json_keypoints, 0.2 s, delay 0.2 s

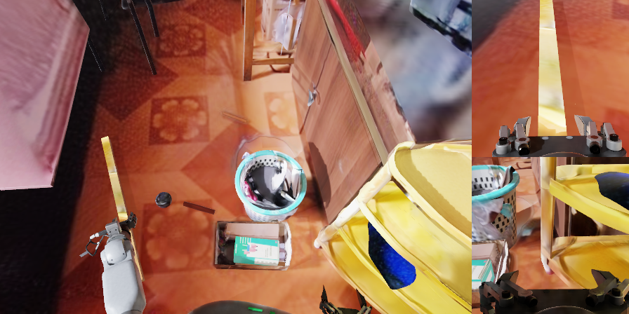R 307 -210 242, 82 13 -56, 15 -99 -1, 97. L 414 619 25, 59 43 -68, 59 -81 0, 60. Camera 108 66 1246, 49 12 -86, 24 -97 0
{"right": {"points": [208.3, -225.0, 308.6, 297.9, -152.0, 242.0, 315.4, -267.3, 241.2]}, "left": {"points": [342.9, 567.3, 106.0, 437.5, 587.3, 24.6, 390.6, 651.5, 24.7]}}

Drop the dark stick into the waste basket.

{"left": {"points": [380.9, 540.1, 143.2, 476.1, 567.9, 64.7, 422.9, 627.8, 62.3]}}
